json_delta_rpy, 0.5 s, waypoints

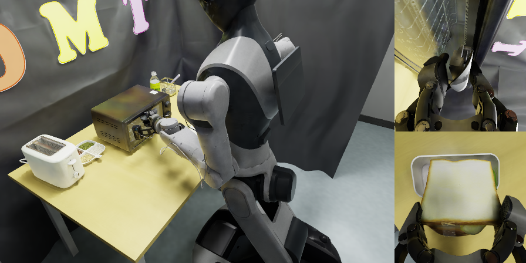R 252 -209 85, 35 48 -80, 89 -43 13, 108. L 471 -7 167, 90 -38 -20, 21 -1 98, 29. Camera -331 814 872, 43 -69 -58, -85 -52 0

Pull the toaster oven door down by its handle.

{"right": {"position": {"x": -0.1, "y": 0.2, "z": 0.1}, "rotation": {"roll": 0.1, "pitch": 0.0, "yaw": 0.0}, "grip": 0.84}, "left": {"position": {"x": -29.9, "y": -0.2, "z": -9.9}, "rotation": {"roll": -0.3, "pitch": -16.2, "yaw": 0.0}, "grip": 0.10}}
